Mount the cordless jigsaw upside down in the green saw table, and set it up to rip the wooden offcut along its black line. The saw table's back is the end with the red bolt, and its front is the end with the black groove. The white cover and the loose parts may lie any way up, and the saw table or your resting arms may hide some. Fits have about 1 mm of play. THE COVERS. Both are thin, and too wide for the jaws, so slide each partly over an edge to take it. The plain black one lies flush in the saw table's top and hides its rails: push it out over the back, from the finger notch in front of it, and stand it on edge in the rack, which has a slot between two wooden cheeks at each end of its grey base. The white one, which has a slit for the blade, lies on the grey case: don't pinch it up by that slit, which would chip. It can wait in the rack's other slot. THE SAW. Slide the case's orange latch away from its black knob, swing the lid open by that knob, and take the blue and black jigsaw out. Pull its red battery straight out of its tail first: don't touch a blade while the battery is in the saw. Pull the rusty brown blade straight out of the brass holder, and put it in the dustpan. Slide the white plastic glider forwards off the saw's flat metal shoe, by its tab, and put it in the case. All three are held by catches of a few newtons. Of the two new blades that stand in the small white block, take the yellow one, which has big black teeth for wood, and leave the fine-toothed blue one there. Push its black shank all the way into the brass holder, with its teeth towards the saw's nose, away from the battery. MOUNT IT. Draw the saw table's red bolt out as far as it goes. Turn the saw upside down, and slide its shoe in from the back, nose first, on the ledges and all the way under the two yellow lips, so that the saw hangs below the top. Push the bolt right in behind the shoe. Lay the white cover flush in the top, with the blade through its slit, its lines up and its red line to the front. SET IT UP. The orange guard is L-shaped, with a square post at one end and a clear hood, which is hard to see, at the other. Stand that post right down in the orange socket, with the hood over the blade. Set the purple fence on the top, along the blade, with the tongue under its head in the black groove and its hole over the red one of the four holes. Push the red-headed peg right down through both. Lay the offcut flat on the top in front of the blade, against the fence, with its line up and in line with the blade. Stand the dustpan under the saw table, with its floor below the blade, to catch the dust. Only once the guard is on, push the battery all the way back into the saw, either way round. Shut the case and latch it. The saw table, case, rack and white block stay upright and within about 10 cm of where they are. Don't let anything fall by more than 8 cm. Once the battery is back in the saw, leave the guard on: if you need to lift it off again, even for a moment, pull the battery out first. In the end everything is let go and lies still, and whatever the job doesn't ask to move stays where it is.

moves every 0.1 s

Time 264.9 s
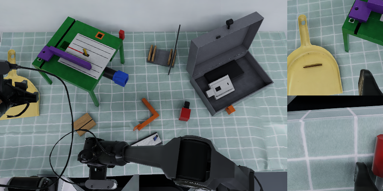C567 R471710273499600501400499501037 L421641316491572569599513498031

R500508500
R501505500
R501504500
R501503500499500500463
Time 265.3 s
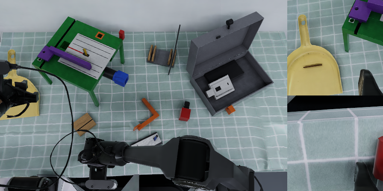C567 R471711273499600501400499501037 L421641316491572569599513498031

R501504500499500500463
R501503500499501500478
R501502500499501500485
R501502500500501500485
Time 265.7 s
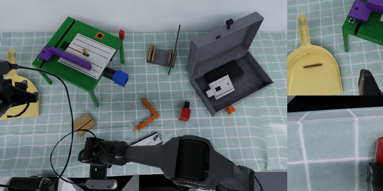C567 R471711273499600500400499501016 L421641316491572569599513498031

R501502500500500500485
R501502500
R501502500
R501502500
R501502500
R501502500
hold
R501502500
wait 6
R501491499
R501480499
R502470503501501500490
